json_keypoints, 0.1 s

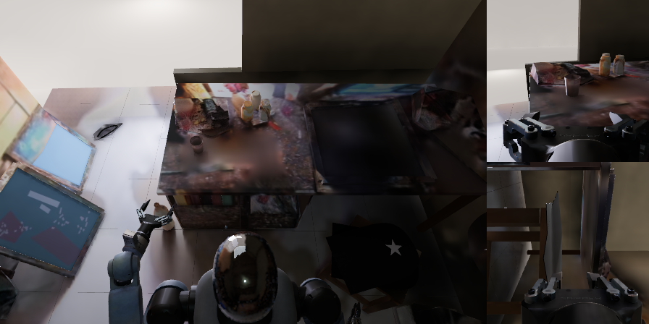R 38 -505 463, 91 -42 0, 0 0 100, 37. L 415 329 772, 93 -25 -26, -26 -97 0, 103. Camera -103 10 1832, 56 -2 -83, -3 -100 1
{"right": {"points": [-70.7, -454.7, 463.1, 38.3, -504.6, 433.9, 38.6, -504.6, 491.2]}, "left": {"points": [303.5, 359.0, 802.4, 399.3, 269.2, 771.3, 431.6, 388.3, 771.9]}}

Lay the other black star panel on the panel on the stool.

{"right": {"points": [-72.4, -454.7, 463.5, 36.1, -505.4, 433.9, 36.6, -505.3, 491.3]}}
